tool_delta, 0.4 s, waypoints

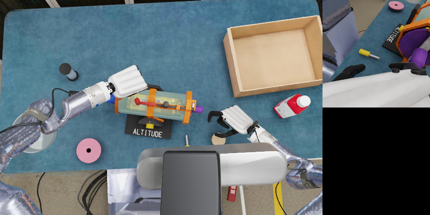R 187 989 98, -75 58 -31, -43 -8 90, 42, tips -31 74 149, -33 130 147, -39 82 102, -49 85 83, -67 89 77. L -78 908 211, 28 93 -23, 89 -16 43, 0, tips 36 91 134, 42 109 132, 48 81 97, 58 84 76, 74 85 68. Camera 1124, 0 99 17, 100 0 0

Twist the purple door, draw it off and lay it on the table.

R495545482483534538508t500500500i500500500 L494500505501497501500i500500500
